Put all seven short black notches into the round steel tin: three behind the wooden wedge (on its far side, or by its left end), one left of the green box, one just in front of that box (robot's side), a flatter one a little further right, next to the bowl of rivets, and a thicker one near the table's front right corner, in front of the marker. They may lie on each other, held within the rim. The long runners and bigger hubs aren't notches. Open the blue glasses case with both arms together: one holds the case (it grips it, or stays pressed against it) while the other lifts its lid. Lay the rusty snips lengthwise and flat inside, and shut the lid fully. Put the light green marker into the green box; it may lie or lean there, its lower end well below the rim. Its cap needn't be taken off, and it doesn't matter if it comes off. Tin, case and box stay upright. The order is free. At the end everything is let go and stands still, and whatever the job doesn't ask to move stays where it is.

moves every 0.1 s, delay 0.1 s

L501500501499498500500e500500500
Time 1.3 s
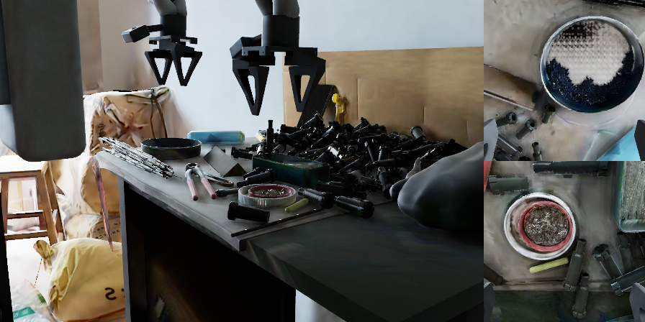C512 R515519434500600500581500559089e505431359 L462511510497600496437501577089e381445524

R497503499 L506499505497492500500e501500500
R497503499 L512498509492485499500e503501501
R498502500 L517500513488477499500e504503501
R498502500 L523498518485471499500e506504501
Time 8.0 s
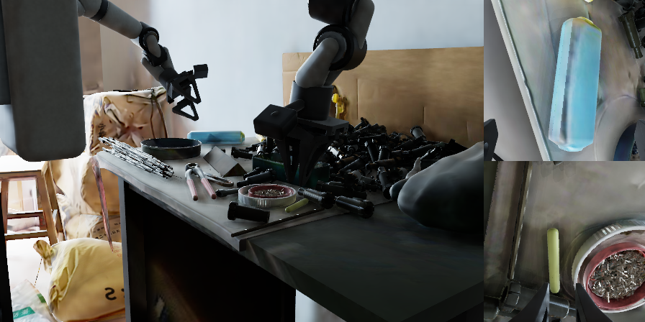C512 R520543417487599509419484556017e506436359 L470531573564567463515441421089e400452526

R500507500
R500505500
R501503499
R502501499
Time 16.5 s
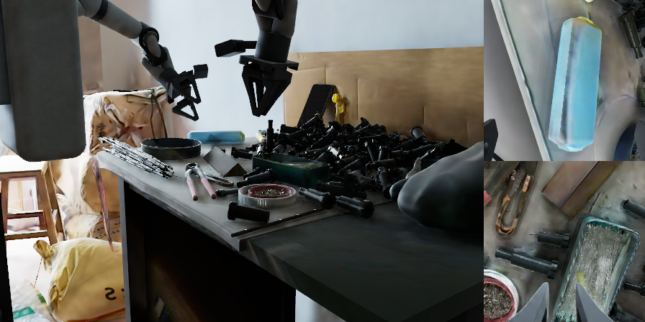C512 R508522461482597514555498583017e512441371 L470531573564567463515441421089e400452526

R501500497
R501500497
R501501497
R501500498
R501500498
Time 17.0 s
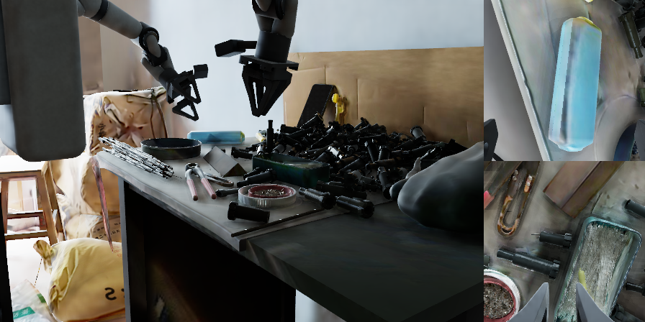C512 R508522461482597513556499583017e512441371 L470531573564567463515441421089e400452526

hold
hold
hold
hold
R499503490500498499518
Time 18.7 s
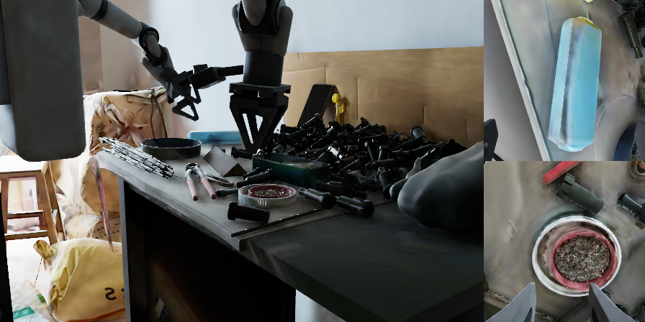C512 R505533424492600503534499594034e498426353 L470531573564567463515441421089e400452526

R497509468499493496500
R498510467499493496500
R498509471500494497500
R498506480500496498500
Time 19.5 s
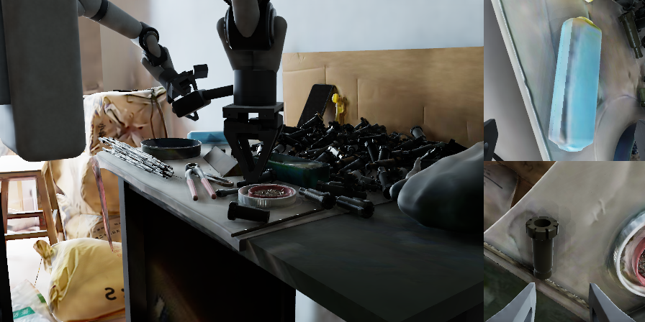C512 R505538405500600500520500598034e490421347 L470531573564567463515441421089e400452526

R497503494
R496505497
R497508499
R496509500
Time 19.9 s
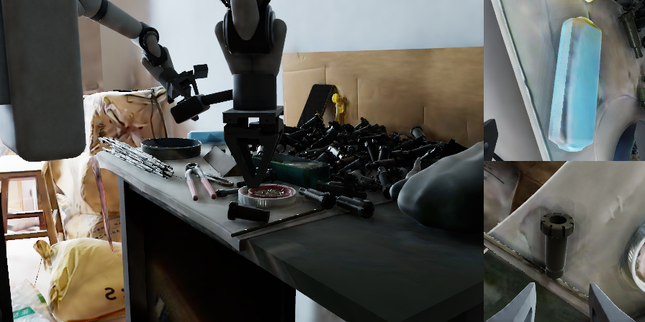C512 R505540402502600500519500598034e489421347 L470531573564567463515441421089e400452526

R496508502
R496507503
R497507502
R497507502
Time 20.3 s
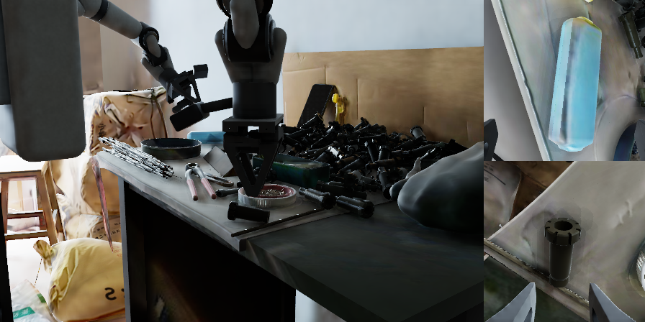C512 R505542401501600500519500598034e490422347 L470531573564567463515441421089e400452526

R497505502
R497503502
R498502502
R498502502
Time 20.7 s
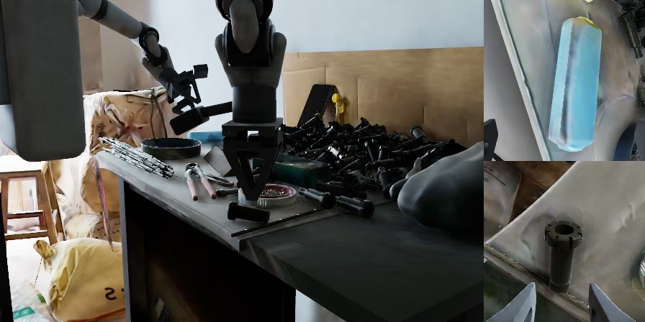C512 R505543402501600500519500598034e491423348 L470531573564567463515441421089e400452526

R498501501
R498501501
hold
hold
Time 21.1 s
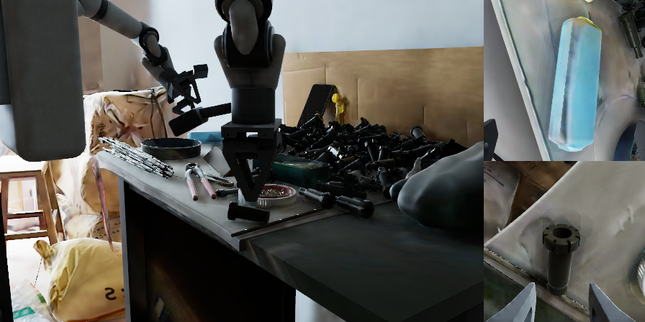C512 R504544402501600500518500598034e491423348 L470531573564567463515441421089e400452526

hold
hold
R497503500500503500505
R494507499500507500505
R493509500500505501500
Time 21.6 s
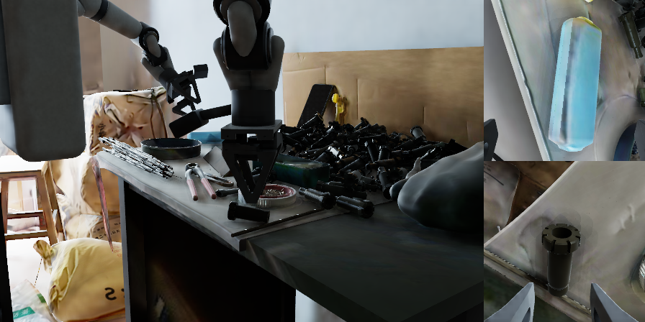C512 R505545401503600500522500598038e492424348 L470531573564567463515441421089e400452526

R496509501
R499508503
R501505501
R500503501
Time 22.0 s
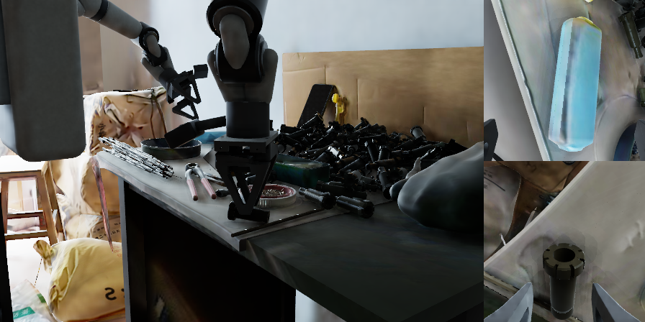C512 R503548401501600500523500597038e494426349 L470531573564567463515441421089e400452526

R501504501
R502505501
R502505501
R502503502
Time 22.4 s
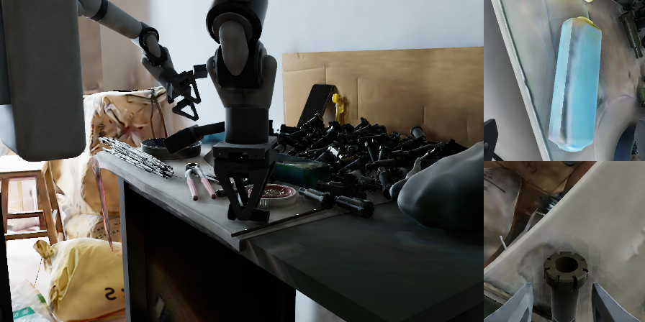C512 R503550401501600500523500597038e495428349 L470531573564567463515441421089e400452526

R502502502
R502500502
R502500501
R502500501
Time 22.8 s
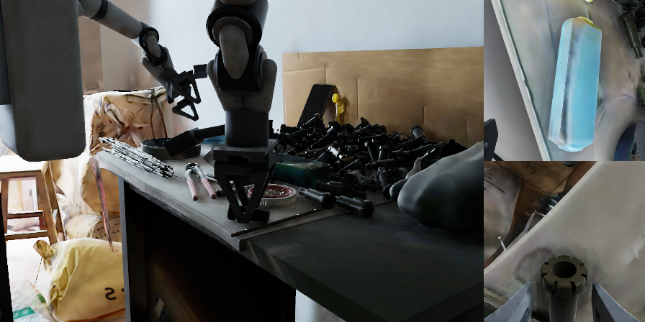C512 R502551401501600500523500597038e495428350 L470531573564567463515441421089e400452526

R502500501500500500462
R502500501500500500462
R500500500500500500478
R499500500500500500485
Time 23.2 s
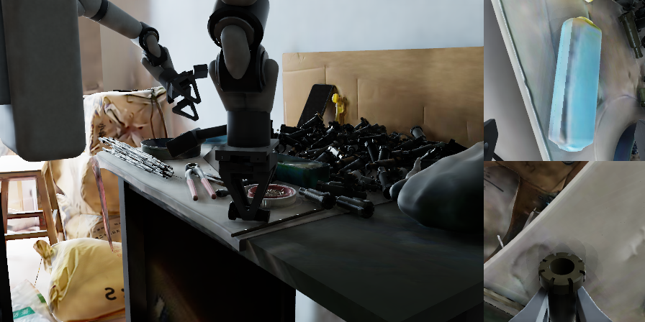C512 R503551402501600500523500597016e495428349 L470531573564567463515441421089e400452526

R499500500500500500485
R500500500500500500485
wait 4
R500487500
R500475500
R501466500
R501464499
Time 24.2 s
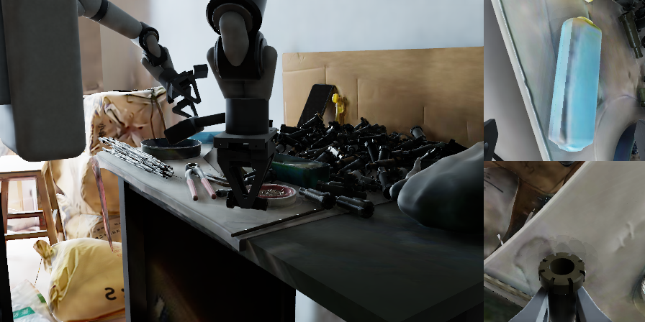C512 R503545402501600501523499597016e493425348 L470531573564567463515441421089e400452526

R495474511500499500490
R491485522500497500490
R487494530500496501490
R485499534500495501490
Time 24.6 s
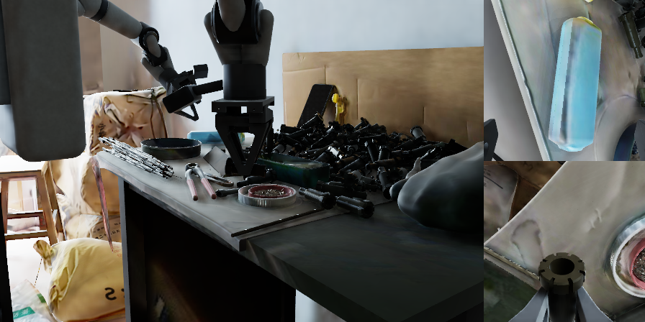C512 R501536408502600500521499598016e489421347 L470531573564567463515441421089e400452526

R486501534500495500490
R485500535500495500490
R485500535500495501490e523513525
R486500536500495501490e523512528
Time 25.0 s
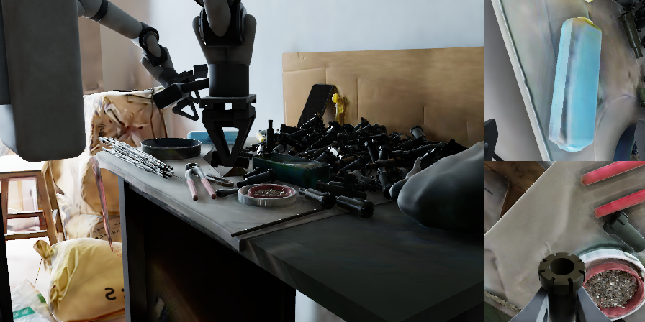C512 R495536421500600500516500599016e497427353 L470531573564567463515441421089e400452526

R490499536500495499490
R491499535500495499490
R487500533500495500490
R487501533500496500490
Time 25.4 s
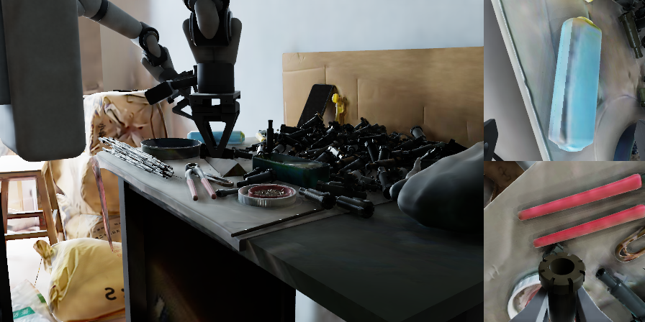C512 R490536437501600501509499600016e506434365 L470531573564567463515441421089e400452526

R486502533500496500490
R486501533500495500490e513513535
R486501533499495500490e511512537
R488499534500495499490
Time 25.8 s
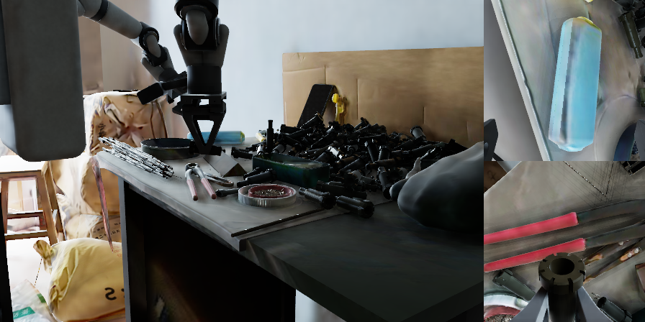C512 R484537448500600501504499600016e511441375 L470531573564567463515441421089e400452526

R488499535500496500490
R486501533499496500490
R485501532499495500490
R484500533500495501490
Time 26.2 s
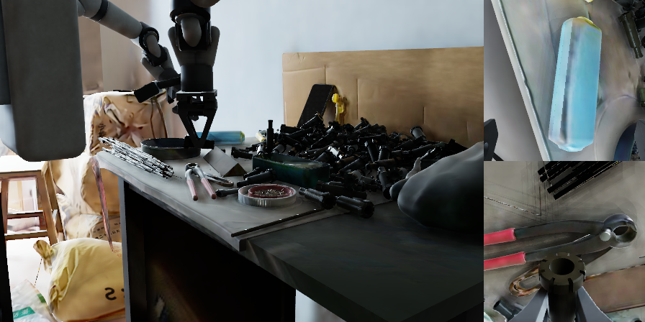C512 R480537462502600501498499600016e513446389 L470531573564567463515441421089e400452526

R486500534500496501490
R486501533500496500490
R485501532500496500490
R485500533500496500490
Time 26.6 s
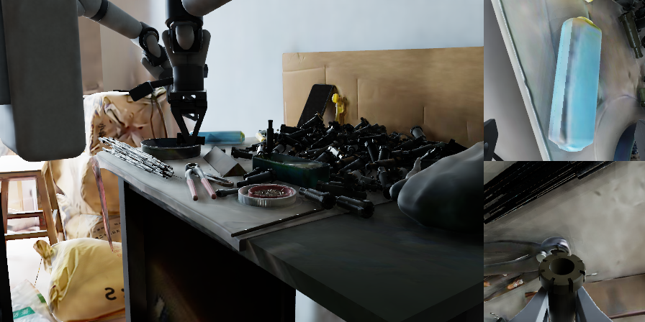C512 R475537475501600501493499600016e513452401 L470531573564567463515441421089e400452526

R486500534499495500490
R485500534500495501490
R484500533500495501490
R484500531499495501490
